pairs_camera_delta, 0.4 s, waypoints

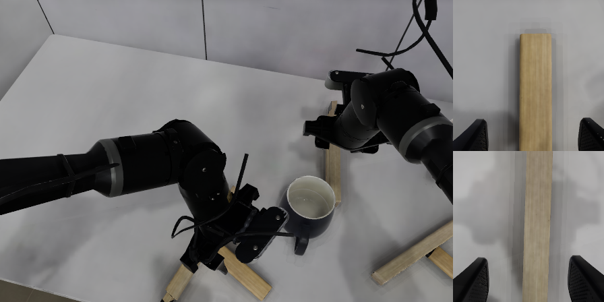R 199 -12 662, 3 25 97, 99 11 -6, 50. L 11 152 561, 24 67 70, -63 65 -42, 56. Camera 625, 0 -55 -83

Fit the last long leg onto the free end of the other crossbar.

R: position x=+10 y=+12 z=+63 rotation rx=+1.5 ry=+1.7 rz=+1.1 grip=+1 | L: position x=+1 y=+4 z=-3 rotation rx=-2.2 ry=+0.7 rz=+0.2 grip=+1
